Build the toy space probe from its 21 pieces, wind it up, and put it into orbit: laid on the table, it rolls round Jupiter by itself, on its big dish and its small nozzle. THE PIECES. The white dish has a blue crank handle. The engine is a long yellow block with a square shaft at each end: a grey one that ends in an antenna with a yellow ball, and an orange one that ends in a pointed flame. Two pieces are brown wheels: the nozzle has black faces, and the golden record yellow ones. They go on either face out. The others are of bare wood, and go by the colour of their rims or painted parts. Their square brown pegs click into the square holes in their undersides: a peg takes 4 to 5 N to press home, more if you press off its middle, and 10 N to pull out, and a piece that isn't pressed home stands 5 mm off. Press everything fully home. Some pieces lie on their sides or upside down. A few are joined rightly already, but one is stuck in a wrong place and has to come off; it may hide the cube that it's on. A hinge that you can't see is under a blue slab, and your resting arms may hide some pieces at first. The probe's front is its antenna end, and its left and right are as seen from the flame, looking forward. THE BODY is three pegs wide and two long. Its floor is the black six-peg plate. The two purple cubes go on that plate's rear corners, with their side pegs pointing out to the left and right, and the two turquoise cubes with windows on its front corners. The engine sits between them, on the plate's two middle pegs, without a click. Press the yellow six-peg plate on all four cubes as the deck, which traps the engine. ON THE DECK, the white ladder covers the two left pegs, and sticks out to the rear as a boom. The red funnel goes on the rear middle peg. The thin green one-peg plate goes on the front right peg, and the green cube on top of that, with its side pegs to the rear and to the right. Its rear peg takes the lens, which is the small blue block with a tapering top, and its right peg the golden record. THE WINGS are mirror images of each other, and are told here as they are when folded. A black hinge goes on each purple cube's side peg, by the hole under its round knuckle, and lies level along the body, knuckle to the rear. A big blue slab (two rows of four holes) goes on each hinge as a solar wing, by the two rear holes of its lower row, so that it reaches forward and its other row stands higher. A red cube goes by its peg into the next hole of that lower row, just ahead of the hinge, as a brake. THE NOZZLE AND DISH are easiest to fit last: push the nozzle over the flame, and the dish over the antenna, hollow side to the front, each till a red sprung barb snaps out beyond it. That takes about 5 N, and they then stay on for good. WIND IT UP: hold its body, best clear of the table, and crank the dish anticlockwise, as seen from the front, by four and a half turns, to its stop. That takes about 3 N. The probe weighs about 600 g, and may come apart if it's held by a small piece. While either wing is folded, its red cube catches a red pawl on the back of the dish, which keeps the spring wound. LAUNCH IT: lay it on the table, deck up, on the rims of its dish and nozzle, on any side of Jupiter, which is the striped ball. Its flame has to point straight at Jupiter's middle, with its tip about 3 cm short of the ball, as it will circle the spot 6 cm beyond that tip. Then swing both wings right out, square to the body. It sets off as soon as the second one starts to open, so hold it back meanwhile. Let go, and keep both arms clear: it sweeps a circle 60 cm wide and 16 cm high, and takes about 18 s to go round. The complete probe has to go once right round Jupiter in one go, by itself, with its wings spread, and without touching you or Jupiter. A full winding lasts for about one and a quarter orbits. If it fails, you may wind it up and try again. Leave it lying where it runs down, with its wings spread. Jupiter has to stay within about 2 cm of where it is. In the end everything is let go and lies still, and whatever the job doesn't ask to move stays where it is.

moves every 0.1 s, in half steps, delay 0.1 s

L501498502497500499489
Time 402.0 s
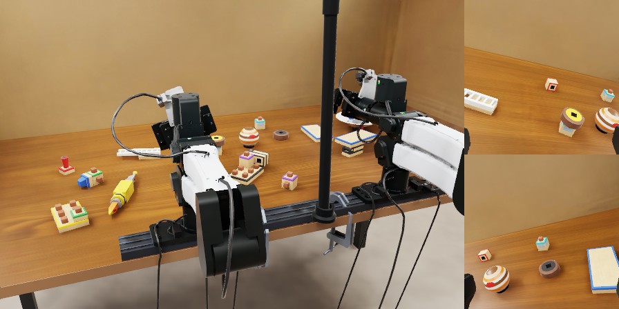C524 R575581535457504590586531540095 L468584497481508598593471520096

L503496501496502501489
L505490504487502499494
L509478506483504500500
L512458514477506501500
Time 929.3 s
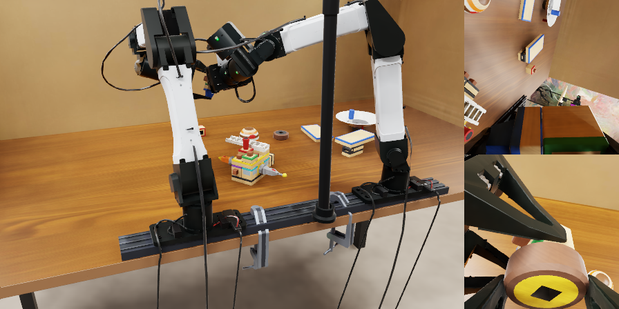C524 R491566527466540585590489542051 L487572533588537528529409530063

R506512542494516499490 L522500473487506499490
R508512543494510502490 L520500477492504498490
R508514540501506504490 L520500479493504500490
R510516539504504507490 L520500479492504498490
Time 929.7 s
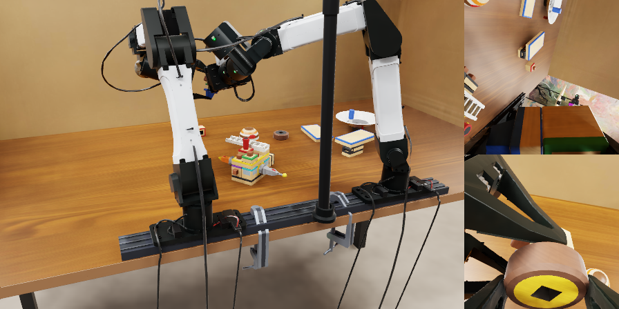C524 R490566527468542585591488541051 L488572532589537527528409531063

R507516529504506502490 L516502482493504500490
R507510522500506500490 L514500485493502497490
R506508515497508499490 L512502489496502498490
R506508515497508499490 L512502489
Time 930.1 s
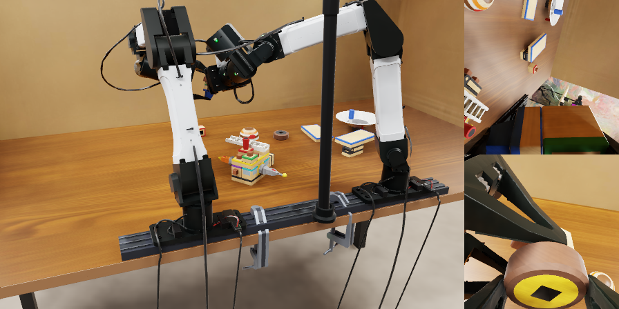C524 R490567527466540585590489541051 L487573532588538528530409530063

R502506511497506499490 L508504494
R499506506497502499490 L502506499497498499490
R496506501 L497508502500498500490
R493506497497500499490 L495510503
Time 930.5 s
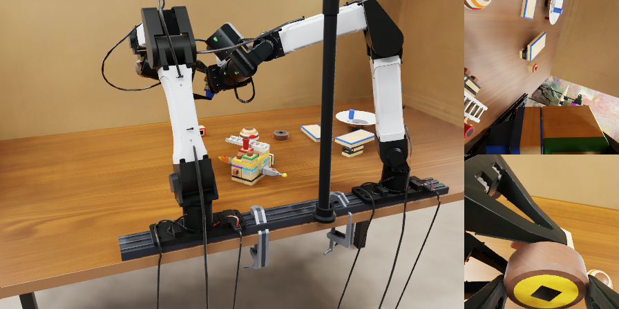C524 R491567527467541585591489541051 L488572532588538527530409530063

R494506499 L495510503
R493508497 L494510502
R493508497 L494510502
R493508497 L494510502
R494508499 L494510502
R494508499 L494510502
R493508497 L494510502
R494508499 L497510502
R494506499 L498508501
R493506497 L498508501
R493506497 L498508501
R493506497 L498508501
R494506499 L498508501
R494506499 L498508501
R494506499 L497508499
R493506497 L497506499
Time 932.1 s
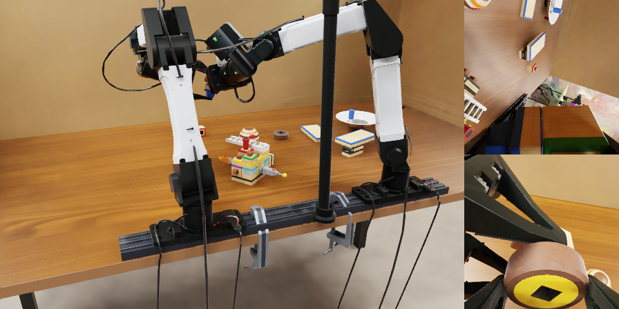C524 R491567527467541585591489540051 L488573532589538527529409530063

R493504497 L499506498
R494504499 L499506498
R494504499 L499504498
R496504498 L499504498
R496504498 L499504498
R496504498 L499504498
R496504498 L499504498
R496504498 L499504498
R496504498 L499504498
R496502498 L499504498
R496502498 L499504498
R496500498
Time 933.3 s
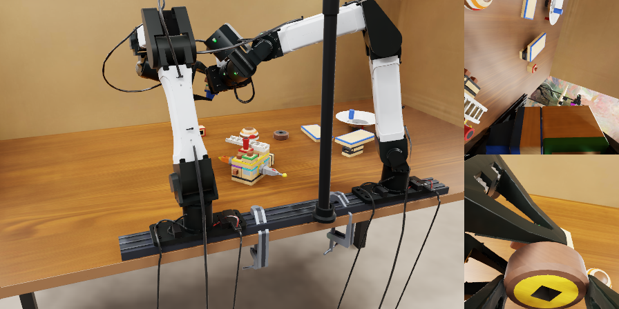C524 R491567528468542585591489540051 L488573532589538527529409531063

R496500498
R496500498
R496500498
R496500498500498500521
R496500498500498500521
R496500498500498500518
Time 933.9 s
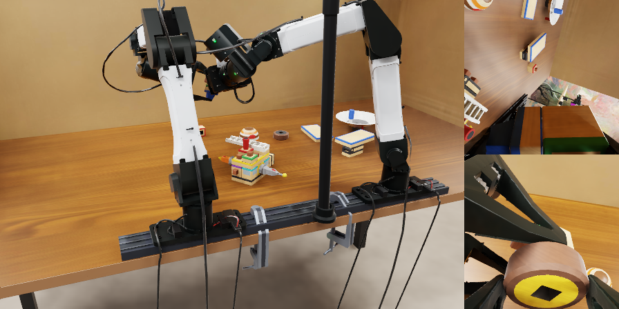C524 R491567528468542585591489540053 L488573532589538527529409531063

L499498496
L499498496
hold
hold
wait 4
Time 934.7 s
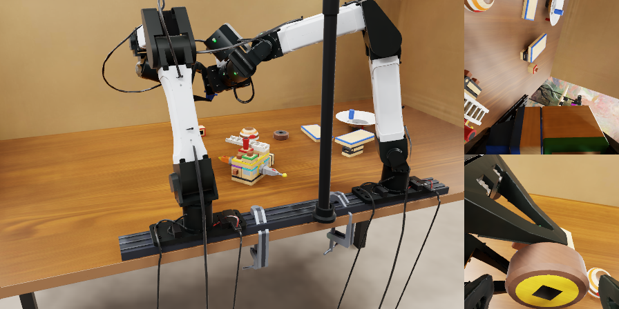C524 R490567528467542585591489540071 L488574533588538527529409530063

hold
hold
hold
hold
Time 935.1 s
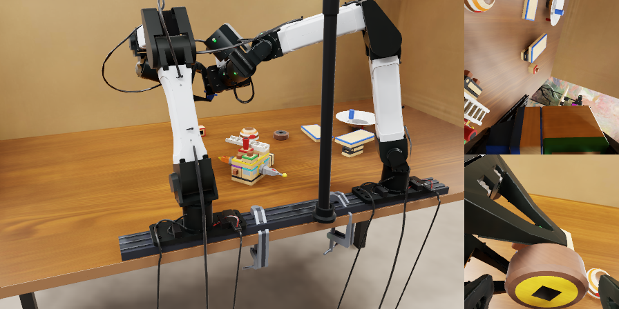C524 R490567528467542585591489541071 L488574533588538527530409530063

hold
R501498497501500502500
R503498493
R507494486507500503500
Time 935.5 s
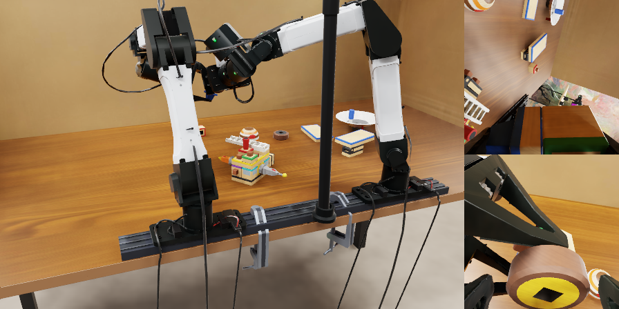C524 R490567527467541585591490541071 L488574533588538527529409531063

R513490479512500504500
R524490474516502502500
R532488473514502500500
R531478474514502503500 L504496502
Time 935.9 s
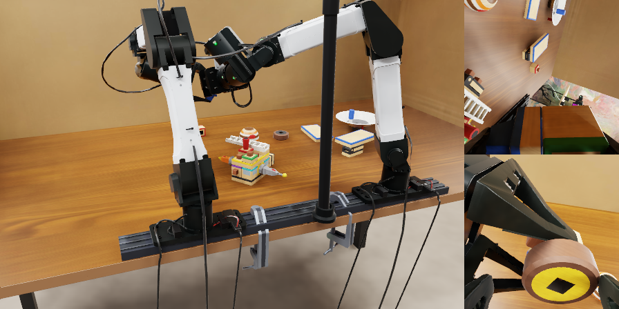C524 R488567524464537586590490542072 L487574532588539527530410531063

R534476486514504503500 L504496502
R537478494513506501500 L503496501
R537482494512506499500 L503496501
R534482494511506502500 L503496501
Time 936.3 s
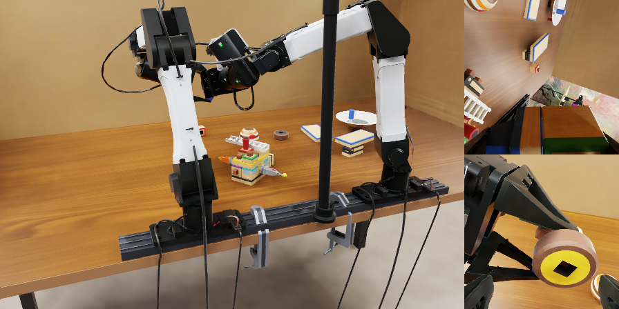C524 R489565520462532587590491543072 L487574532588539527530410531063

R533482492511506502500 L504496502
R533484495510506500500 L504494502
R532486497507506500500 L501494502
R530486501507506500500 L502494503
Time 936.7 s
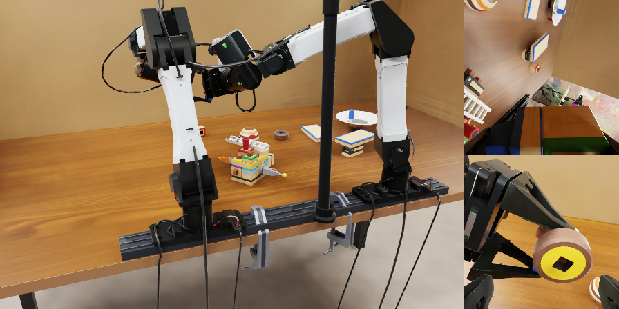C524 R490564518461528588590490543072 L487574532588539527530410531063

R529488504506506501500 L502494503
R528490505504506499500 L502494503
R527490504503506501500 L502494503
R525490505 L502494503
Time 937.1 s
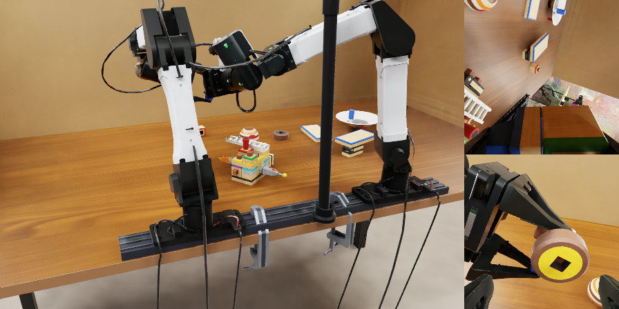C524 R491564518461526588590490542072 L487574532588539527530410531063

R525490505 L502494503
R525490505 L501496502
R525490505 L501496502
R525490505
R521492503
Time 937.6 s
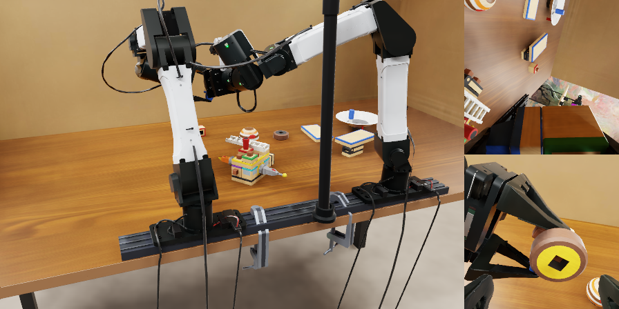C524 R491563518462526589590490542072 L488574532588538527529410531063

R514498503
R508504502
R506506501
R504506499
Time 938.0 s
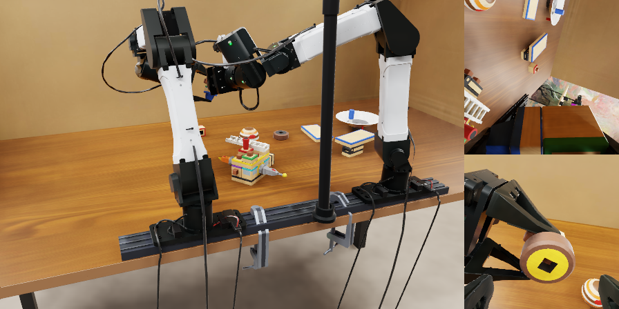C524 R493562518463525589591490540072 L488574532588538527529410531063

R504504499
R503504501
R503506501
R503504501
R503504501
R503504501
R503504501
R503504501
R503504501
R503504501
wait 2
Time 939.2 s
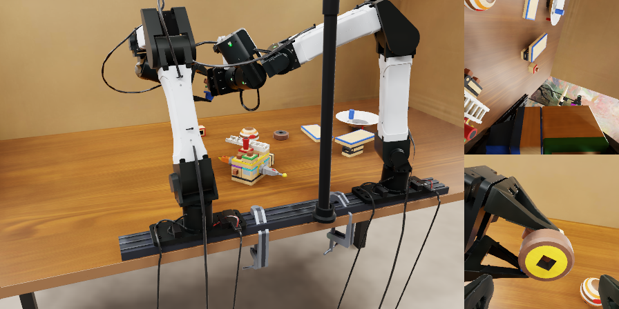C524 R493562518463525590591489540072 L488574532588538527529410531063

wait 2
R502492503
R504484507
R513466520497502507500
R521448534498504511500
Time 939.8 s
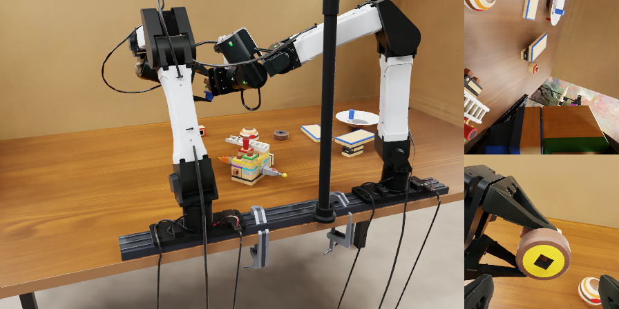C524 R494562518463525590591489540072 L488574532588538527529410531063

R528436549496506515500 L502498499502500503490
R535432558496508515500 L505498497
R531434556494506516500 L507498496501502504490
R534440557494506516500 L514502488500506507490
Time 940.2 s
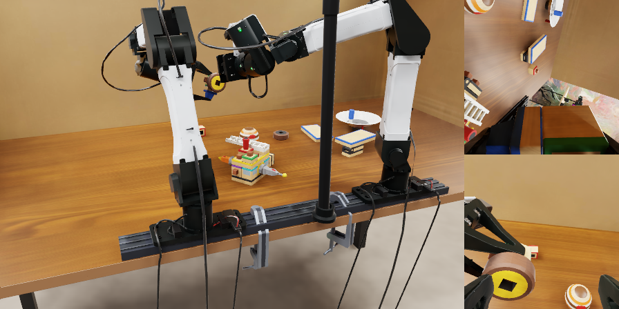C524 R500556524467525591593492536072 L487573533588538528530409530063

R538446559495506513500 L520508487501510512490
R542450561495506513500 L525510483501512516490
R525460544495502511500 L520510484502510513490
R529466543495502511500 L523514480501512516490
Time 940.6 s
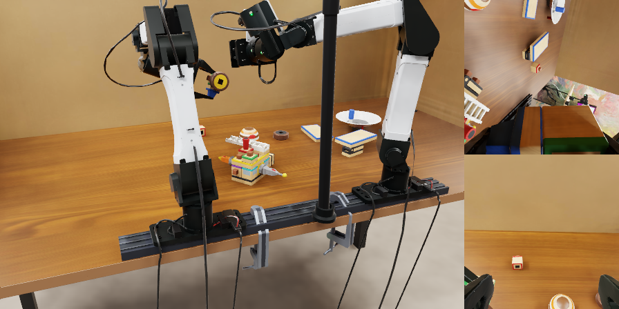C524 R510548534473525593596497529072 L490572532587541527534410527063

R537472547494504509500 L528520476502516521490
R551474557493506507500 L536524471501520526490
R535480541495502506500 L526524475500516522490
R536490539495502506500 L522530473501516523490
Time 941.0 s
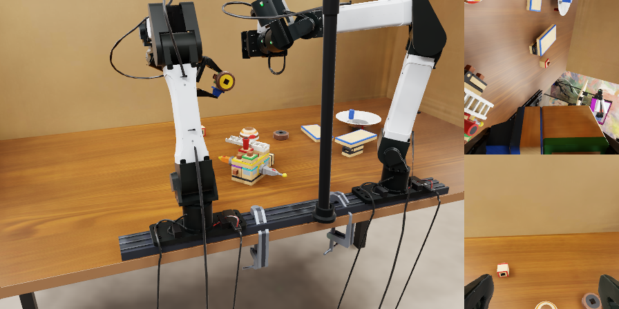C524 R518545542477527594597500524072 L494571529585547522543412522063

R543502541492504503500 L523536470501518526490
R559512552492506498500 L531540464500522529490
R539512536492502498500 L523536470499518523490
R539522532491502497500 L520538469500518524490
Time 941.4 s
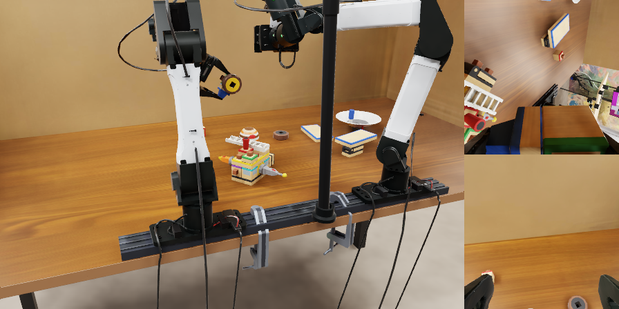C524 R526543548482528594598503518072 L497571527582554518552416516063

R542532534489502495500 L518542466499518527490
R558540543488506493500 L525544462500522532490
R556550539486506493500 L523546460501524533490
R551558533484504491500 L521548459502524535490
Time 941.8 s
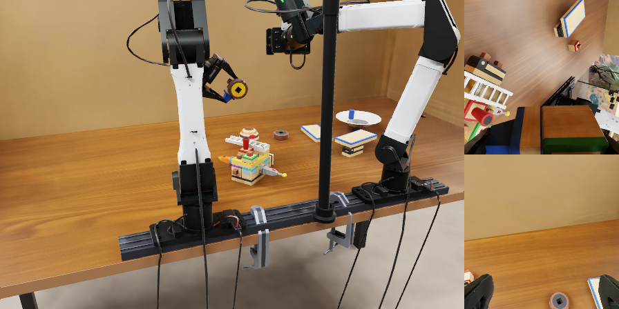C524 R538547554489533594599502511072 L502573523576564512563423508063

R542560530484502491500 L515550461501522533490
R536562524484502491500 L514550457503524537490
R532564522484500491500 L513554452505528543490
R522552514487498492500 L511556449507530546490
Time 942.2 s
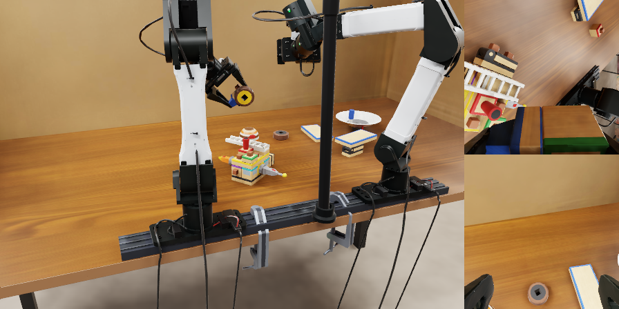C524 R546555558495539592600498506072 L506576519569572508573431498063

R512540511489498495500 L507558449508532548490
R500520507493496497500 L499558452508530550490
R497512507 L496558455508530550490
R497510507 L490558456509530552490
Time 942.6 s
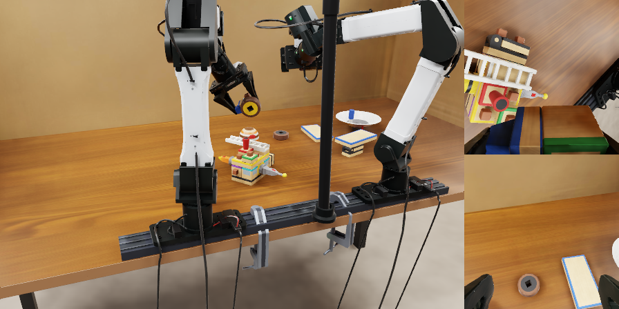C524 R549561559497543590600496505072 L510581511552585504584449479063

R497510507 L485558460510530551490
R497510507 L480558460510530551490
R497510507 L477556462512530553490
R499510506 L474560465509530552490
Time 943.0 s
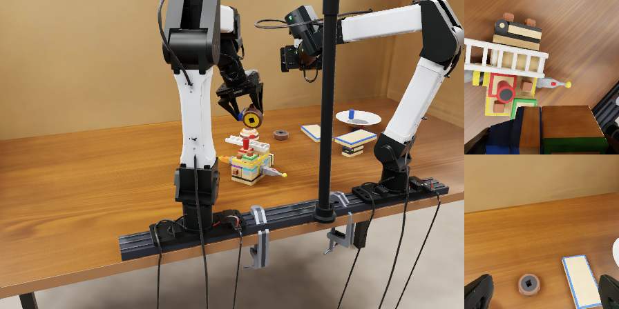C524 R549561559497543590600496505072 L512585505535594505587469462063

R499510506 L471560469508528550490
R498508504 L470552477505520540490
R498508504 L470546484502514535490
R498508504 L472542487500512529490
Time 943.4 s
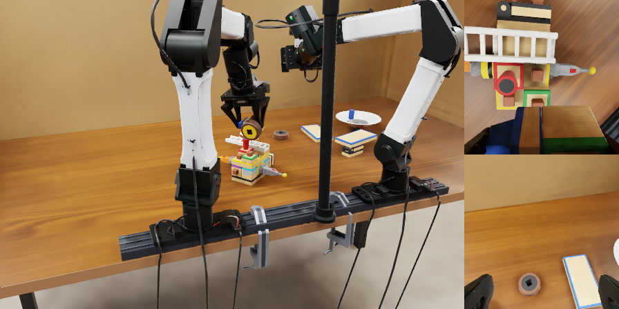C524 R549562559496544590600496506072 L512590502521598506586485451063

R498506504 L477544487497512528490
R498506504 L478542486497510524490
R498506504 L479542487496508522490
R498506504 L479542487493508522490
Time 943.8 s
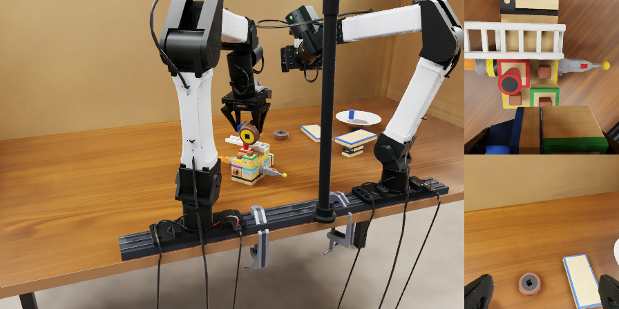C524 R549562559496544590600496506072 L511593501513599507584493447063

R498506504 L482542488492508520490
R498506504 L483542490491506518490
R497506502 L483542490491506518490
R497506502 L483542490491504516490
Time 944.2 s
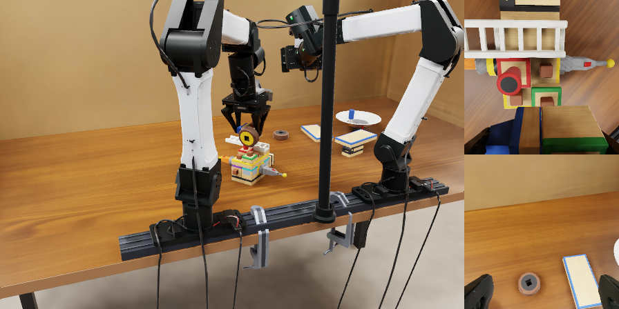C524 R549562560496544589600496506072 L510594501511599507584495445063

R498504501 L483538490491504516490
L482536488491504516490
L483536490491504516490
L483536490491504516490
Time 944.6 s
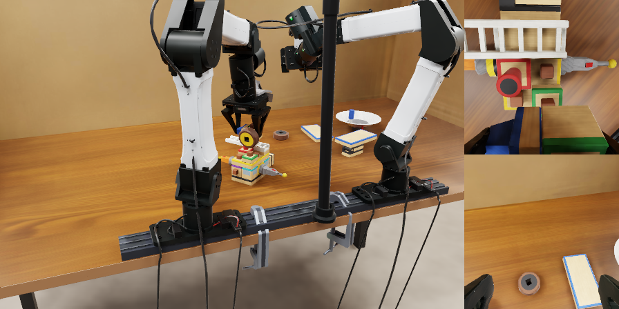C524 R549562560496545589600495507072 L510595501511599507583495445063

L483536490491504516490
L483536490491504516490
L483536490491504516490
L486528490493504512490
L491514497496502508490
L494506499
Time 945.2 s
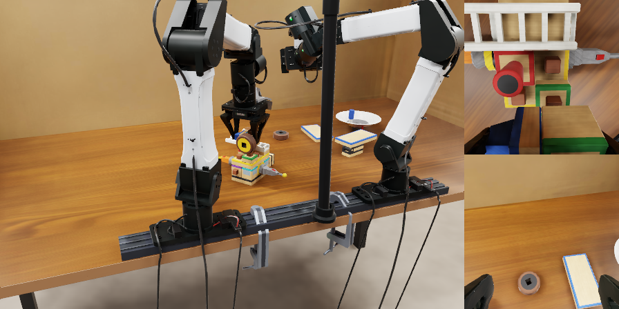C524 R549563560496545589600495507072 L509599499505600504583498444063

L497504499
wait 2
L498506501
L499512503497502502490
L499516506495502503490
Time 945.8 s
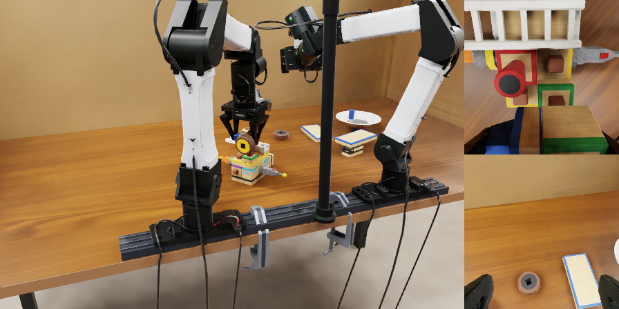C524 R549563560496545589600495507072 L508599500504600503583498444063

L497518507495502506490
L500510507
L500502507
L502496506
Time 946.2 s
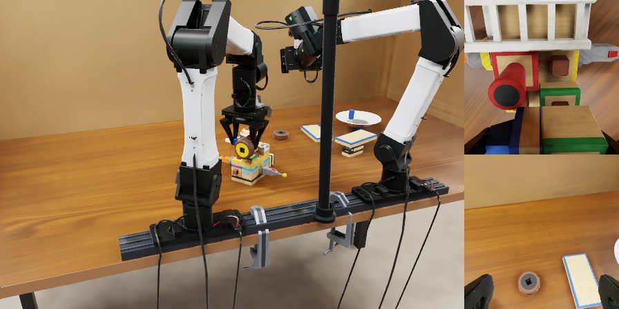C524 R549563560496545589600495507072 L508602500501600499582498443063

L503494508
L503494508
L503494508
L503494508
L503494508
L503494508
L503494508
L502494506
L503496505
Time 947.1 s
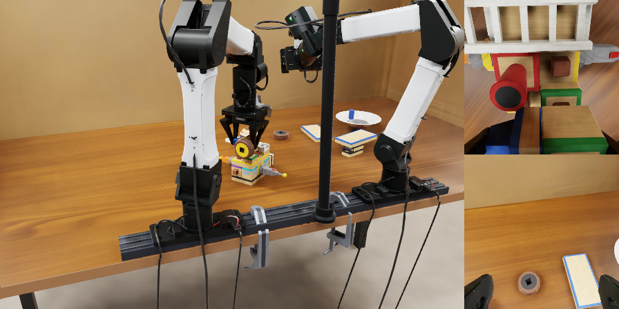C524 R549563560496545589600495507072 L508602500501600499582499443063

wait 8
L500500500
L499502498
L499504498
L499506496
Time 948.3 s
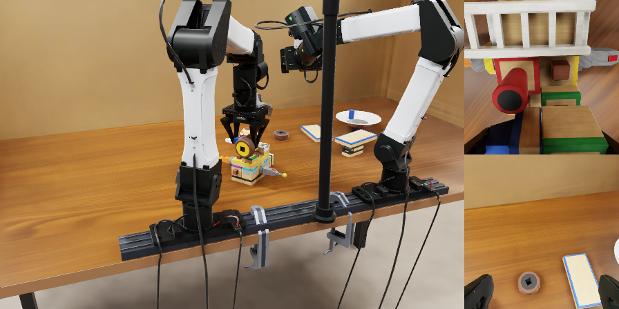C524 R549563560496545589600495507072 L508602501501600500582499443063

L498506494497500499490
L498508494
L498510494494498502490
L498514494494498502490
